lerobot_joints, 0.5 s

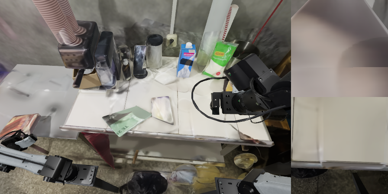R joints 40 73 89 -85 16 34, 219 -235 425, 45 2 -89, 5 -100 1, 98. L joints 85 145 53 58 61 111, 182 765 89, 91 33 -26, -19 -23 -95, 29. Camera -77 -1 868, 58 9 -81, 9 -99 -4
{"right_j1.pos": 40.5, "right_j2.pos": 72.7, "right_j3.pos": 88.9, "right_j4.pos": -84.6, "right_j5.pos": 16.3, "right_j6.pos": 34.5, "right_grip.pos": 100, "left_j1.pos": 85.0, "left_j2.pos": 144.8, "left_j3.pos": 53.2, "left_j4.pos": 58.1, "left_j5.pos": 61.1, "left_j6.pos": 111.3, "left_grip.pos": 29}

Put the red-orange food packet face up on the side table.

{"right_j1.pos": 40.5, "right_j2.pos": 72.7, "right_j3.pos": 88.9, "right_j4.pos": -84.6, "right_j5.pos": 16.3, "right_j6.pos": 34.5, "right_grip.pos": 100, "left_j1.pos": 86.8, "left_j2.pos": 160.7, "left_j3.pos": 70.2, "left_j4.pos": 62.7, "left_j5.pos": 74.4, "left_j6.pos": 113.8, "left_grip.pos": 0}
